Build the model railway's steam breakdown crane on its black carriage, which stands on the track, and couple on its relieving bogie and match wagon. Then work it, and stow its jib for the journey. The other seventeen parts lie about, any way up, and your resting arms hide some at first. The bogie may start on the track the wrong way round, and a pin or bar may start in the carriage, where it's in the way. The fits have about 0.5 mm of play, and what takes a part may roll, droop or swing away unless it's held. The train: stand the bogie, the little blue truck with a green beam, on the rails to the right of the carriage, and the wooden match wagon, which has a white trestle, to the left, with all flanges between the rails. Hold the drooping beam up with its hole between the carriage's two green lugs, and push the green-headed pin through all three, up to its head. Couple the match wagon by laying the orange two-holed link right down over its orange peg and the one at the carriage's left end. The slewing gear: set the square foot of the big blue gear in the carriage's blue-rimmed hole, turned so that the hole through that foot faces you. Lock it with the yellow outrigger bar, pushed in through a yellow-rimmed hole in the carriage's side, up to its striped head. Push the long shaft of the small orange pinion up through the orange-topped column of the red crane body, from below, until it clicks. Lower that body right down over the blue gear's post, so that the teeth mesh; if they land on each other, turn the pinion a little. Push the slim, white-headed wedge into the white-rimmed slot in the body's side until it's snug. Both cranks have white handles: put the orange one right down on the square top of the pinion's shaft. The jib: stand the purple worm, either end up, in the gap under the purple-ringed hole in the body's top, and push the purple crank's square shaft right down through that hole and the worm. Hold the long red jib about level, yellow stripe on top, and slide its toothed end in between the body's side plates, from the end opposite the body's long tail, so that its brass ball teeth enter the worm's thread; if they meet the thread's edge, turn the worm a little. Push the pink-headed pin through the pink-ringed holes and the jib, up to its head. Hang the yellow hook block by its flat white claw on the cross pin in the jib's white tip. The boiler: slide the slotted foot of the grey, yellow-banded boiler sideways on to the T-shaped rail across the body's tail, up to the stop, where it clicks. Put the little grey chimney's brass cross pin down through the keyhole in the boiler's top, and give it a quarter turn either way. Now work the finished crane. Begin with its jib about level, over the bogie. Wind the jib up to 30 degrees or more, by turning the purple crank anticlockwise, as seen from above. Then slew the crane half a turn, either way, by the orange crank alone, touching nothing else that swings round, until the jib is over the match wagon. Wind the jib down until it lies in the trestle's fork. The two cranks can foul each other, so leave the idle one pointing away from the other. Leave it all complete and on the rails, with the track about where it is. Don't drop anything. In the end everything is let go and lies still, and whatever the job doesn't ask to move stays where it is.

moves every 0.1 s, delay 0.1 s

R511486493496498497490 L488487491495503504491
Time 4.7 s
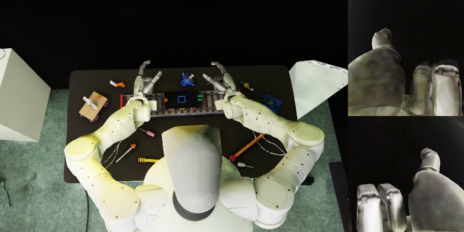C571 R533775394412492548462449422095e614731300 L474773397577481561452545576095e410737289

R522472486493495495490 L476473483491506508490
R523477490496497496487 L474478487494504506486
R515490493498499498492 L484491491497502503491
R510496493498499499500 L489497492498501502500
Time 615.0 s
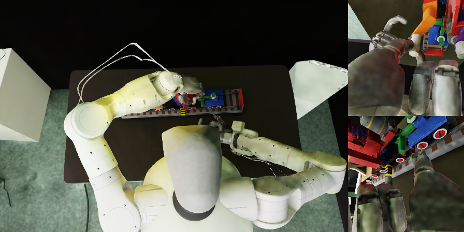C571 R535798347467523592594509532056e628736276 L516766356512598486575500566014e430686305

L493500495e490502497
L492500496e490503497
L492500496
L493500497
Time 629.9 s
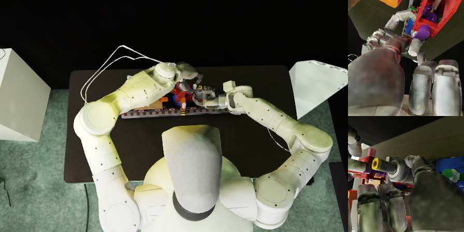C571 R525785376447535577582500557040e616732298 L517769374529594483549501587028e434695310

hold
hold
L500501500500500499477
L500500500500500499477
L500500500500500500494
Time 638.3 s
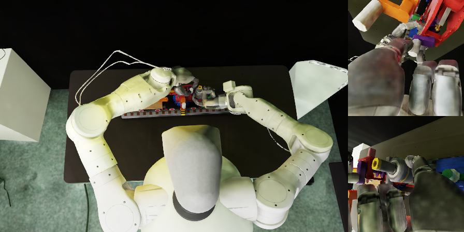C571 R525785376447535577582500557040e616732298 L513769370530594483549501587015e429694307

L497500500
L496500500
L496500500
L496500500
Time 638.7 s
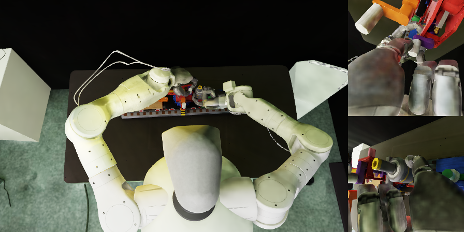C571 R525785376447535577582500557040e616732298 L512769369530594483549501587015e428694307

L497500500
L497500501
L497500501
L497500501
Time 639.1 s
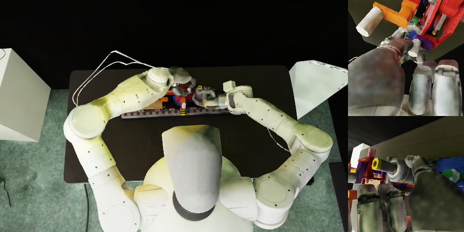C571 R525785376447535577582500557040e616732298 L511769370530594483549501587015e427694306

L496500501
L496500501
L497500501
L498500501
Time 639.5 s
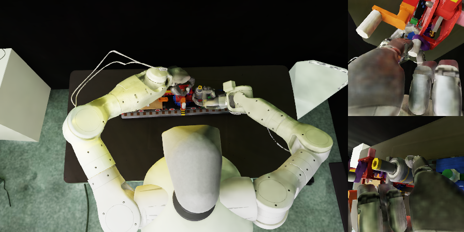C571 R525785376447535577582500557040e616732298 L509769370530594483549500587015e426694306

L497500502
L497500503
L497500503
L497500502
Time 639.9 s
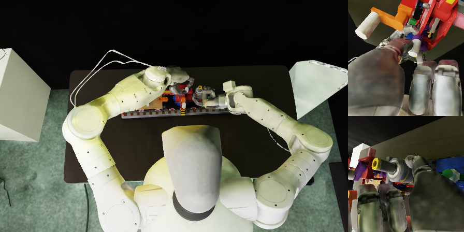C571 R525785376447535577582500557040e616732298 L508769371530594483549501587015e426694306

L498500501
L498500502
L498500503
L498500503
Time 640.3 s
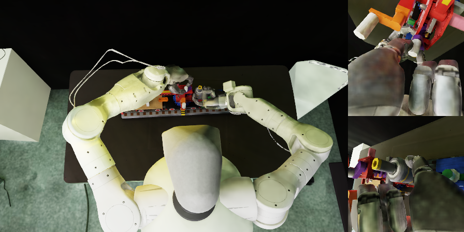C571 R525785376447535577582500557040e616732298 L507769372530594483548500587015e426694306

L499500503
L499501503
L499501501
hold
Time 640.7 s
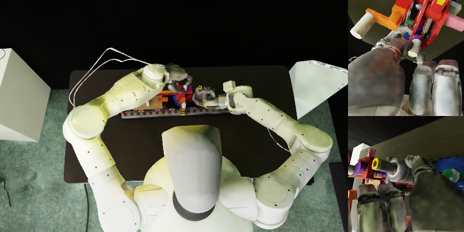C571 R525785376447535577582500557040e616732298 L507769373530594483548500587015e427694306

hold
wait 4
R500500500500500500514 L500500500500500500514
hold
R500500500500500500495 L500500500500500500495
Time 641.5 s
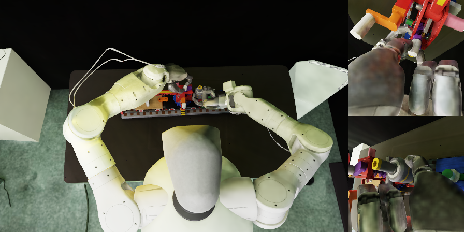C571 R525785376447535577582500557047e616732298 L507769373530594483549500587022e427694306

R500500500500500500489 L500500500500500500488
R500500500500500500494 L500500500500500500494
hold
hold
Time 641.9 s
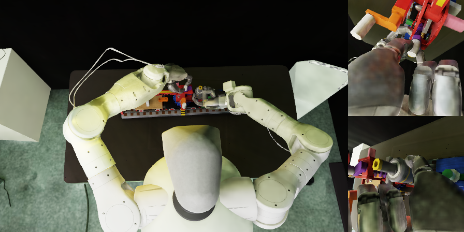C571 R525785376447535577582500557041e616732298 L507769373530594483549500587014e426694306

hold
R500499500500500500513 L499499500500500500514
R501498500500500500513 L498499501500500500514
R501497500500500500512 L497499501500500500512
R500497499500499500507 L498499500500500500507
hold
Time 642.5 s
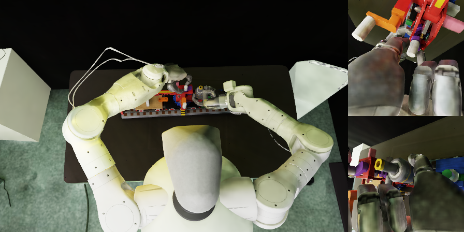C571 R525784376446535577582500557053e617732297 L506769373530594483549500587028e426694306

hold
R503495496 L498491501
R506490491 L496483502
R510486487 L493477502500500499506
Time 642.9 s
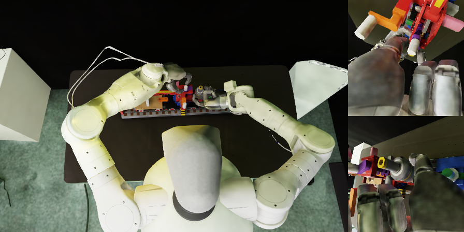C571 R526782374446535577582500558053e619730296 L505766373530594483549501587028e425692305

R513484485 L491474501500500500506
R513488488 L490480499500500500519
R511494491 L491487497500500499516
R510496493 L491491497500500500509
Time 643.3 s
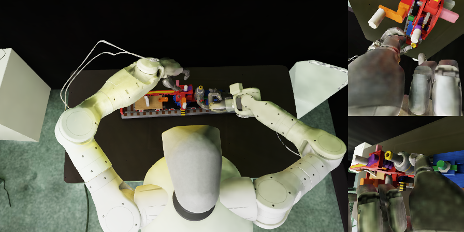C571 R531777369446535577582500558053e624727291 L501758373530594483549500587048e422689302

R509496493 L492491498
R508496493 L493492498
R508496494 L493493497
R506497496e504492497 L495495498
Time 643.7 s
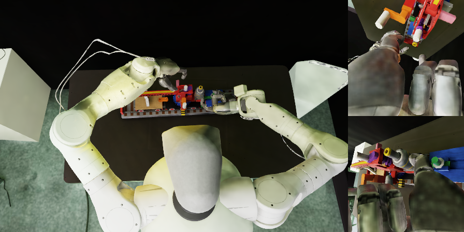C571 R535775366446535577582500557053e626724288 L498754371530594483549500587049e420687300

R505498496500500500505e503492498 L495495499500500500510
R505497497500501500505 L495495498500500500510
R505498497 L495496498500500500506
R505498497 L496496498
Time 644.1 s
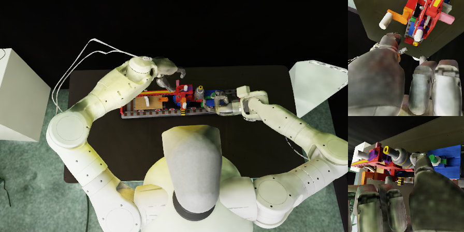C571 R537774365447535577582500557057e628722286 L496752371530594483549500587058e418686298

R505498497 L496496498
R504498497 L496497499
R503498497 L497497499
R503499498 L497497499
